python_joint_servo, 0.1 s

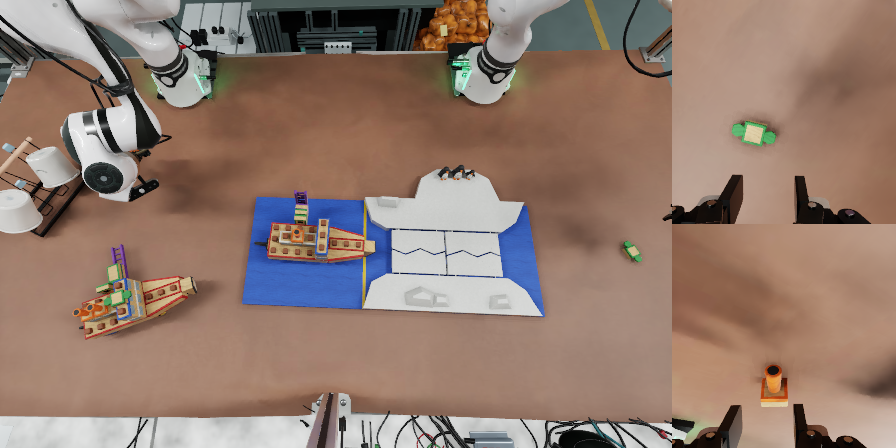R joints 8 13 -6 -139 -22 112 -17, 311 -614 78, -56 -39 -73, 57 -82 0, 41. L joints 26 23 4 -103 -1 126 85, 559 853 173, -1 0 -100, -82 -57 0, 40. Camera 826 30 936, -33 -2 -94, 0 100 -2
right.servo_j([0.131, 0.223, -0.111, -2.431, -0.390, 1.958, -0.304])
right.gripper.move(0.041)
left.servo_j([0.455, 0.402, 0.067, -1.790, -0.011, 2.202, 1.487])
left.gripper.move(0.040)

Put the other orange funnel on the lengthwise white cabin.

right.servo_j([0.109, 0.239, -0.125, -2.480, -0.411, 2.034, -0.299])
left.gripper.move(0.041)
